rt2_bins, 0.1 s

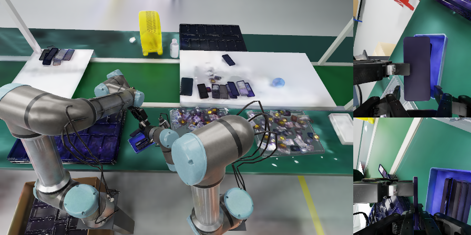R 384 130 117, 52 53 -67, -47 -48 -74, 8. L 433 117 108, -47 -48 -74, 52 53 -67, 67. Camera -161 -42 1039, 57 -2 -82, 1 -100 3

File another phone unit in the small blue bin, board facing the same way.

0 128 128 128 128 128 128 255 128 128 129 128 128 128 61
